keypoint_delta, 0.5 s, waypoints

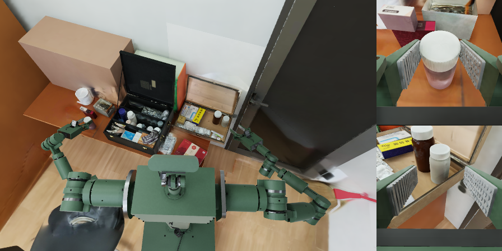R 336 1285 685, -42 47 78, 88 0 47, 59. L -672 1304 746, 23 57 79, 96 1 -29, 48. Camera 1395, 1 88 48, 100 -2 0

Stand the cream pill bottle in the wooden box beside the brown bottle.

R500500500496500498504500502 L500491500485501505515501496
